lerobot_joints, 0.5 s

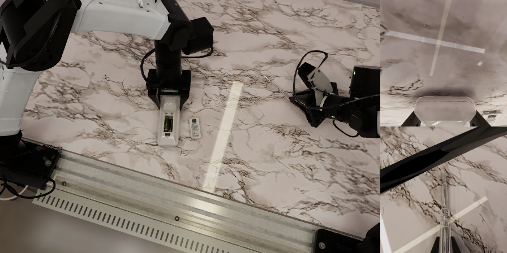R joints 16 106 38 19 -33 -32, 342 -210 20, 38 67 -63, 87 -49 0, 12. L joints -46 129 94 -66 18 -57, 231 95 15, -33 -10 -94, 24 -97 2, 51. Camera -101 -39 701, 39 9 -92, 28 -96 2
{"right_j1.pos": 16.4, "right_j2.pos": 105.9, "right_j3.pos": 38.2, "right_j4.pos": 18.5, "right_j5.pos": -33.1, "right_j6.pos": -32.0, "right_grip.pos": 12, "left_j1.pos": -45.8, "left_j2.pos": 129.2, "left_j3.pos": 94.2, "left_j4.pos": -65.5, "left_j5.pos": 18.1, "left_j6.pos": -57.5, "left_grip.pos": 54}

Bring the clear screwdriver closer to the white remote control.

{"right_j1.pos": 16.5, "right_j2.pos": 105.7, "right_j3.pos": 38.1, "right_j4.pos": 17.3, "right_j5.pos": -31.8, "right_j6.pos": -31.3, "right_grip.pos": 0, "left_j1.pos": -46.0, "left_j2.pos": 129.7, "left_j3.pos": 93.6, "left_j4.pos": -66.3, "left_j5.pos": 17.1, "left_j6.pos": -56.7, "left_grip.pos": 32}
